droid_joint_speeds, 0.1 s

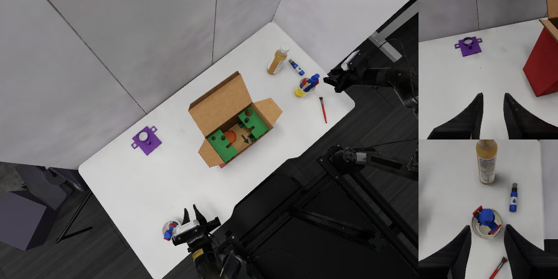R joints -37 73 -49 38 48 -67, 299 -415 214, 63 9 -77, 14 -99 -1, 38. L joints 21 44 -36 -39 49 54, 241 297 257, 74 -20 -64, -26 -97 0, 23. Camera 280 197 948, 15 -13 -98, -62 -78 1

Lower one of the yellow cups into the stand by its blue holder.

[0.17, 0.20, 0.08, 0.11, -0.32, -0.08, 0.62, 0.00, 0.00, 0.00, 0.00, 0.00, 0.00, 0.78]
